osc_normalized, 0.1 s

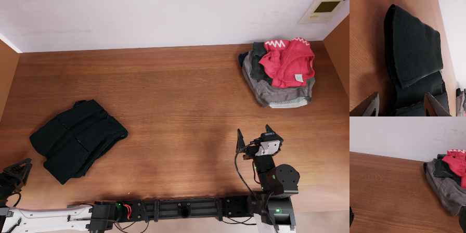R 243 -244 179, 99 6 -13, 8 -99 12, 91. L 179 578 71, 85 -29 -43, 30 -42 86, 40. Camera 71 28 797, 35 -1 -94, -4 -100 0

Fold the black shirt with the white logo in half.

[0.000, 0.000, 0.000, 0.000, 0.000, 0.000, -1.00, -0.053, 0.024, 0.034, 0.023, -0.003, 0.008, 0.12]
